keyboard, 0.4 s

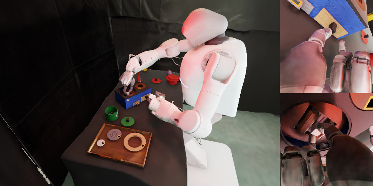R -93 700 997, -1 100 -3, 80 3 60, 15, tips -41 -83 195, -40 -106 195, -24 -78 95, -3 -79 90, 15 -86 80. L 82 729 971, -61 18 78, 79 0 62, 28, tips -47 76 195, -46 113 195, -26 77 97, -6 78 92, 12 85 81. Camera 784, 0 58 82, 100 0 0

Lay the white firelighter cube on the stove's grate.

R> f6 x15 L> z2
